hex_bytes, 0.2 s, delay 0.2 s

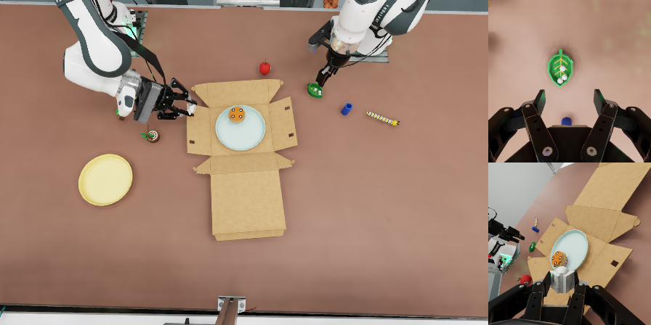R -176 788 452, 79 62 -2, -50 62 -60, 41. L 301 841 603, 1 100 1, 70 -1 72, 72. Camera 927, 0 95 32, 100 0 0

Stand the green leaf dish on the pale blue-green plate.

7FC800803800800800B198017FC7F98107FD7FC309
